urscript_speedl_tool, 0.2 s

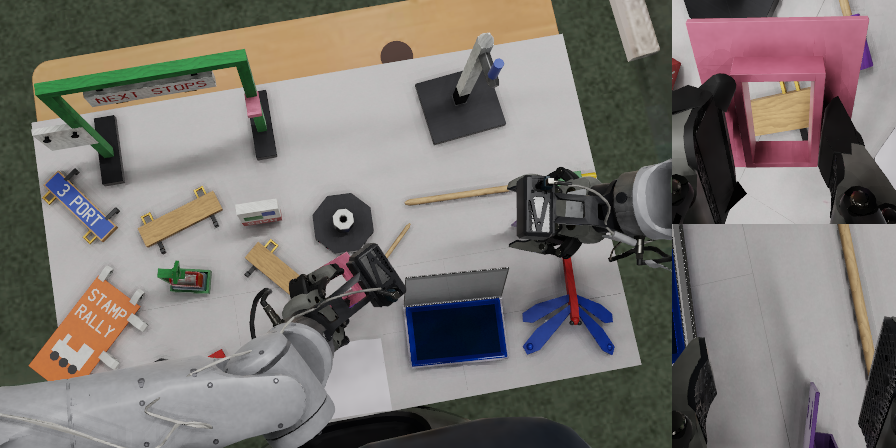R 227 1036 186, -70 71 3, 4 0 100, 65. L -5 1060 95, 21 85 48, 56 30 -77, 33. Camera 1186, 0 99 17, 100 0 0

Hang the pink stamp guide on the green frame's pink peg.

speedl(in_tool([0.000, 0.000, 0.000, 0.00, 0.00, 0.00]), a=5) # right
rq_move(115) # right
speedl(in_tool([0.024, -0.124, 0.006, 0.44, 0.40, -0.41]), a=5) # left
rq_move(225) # left
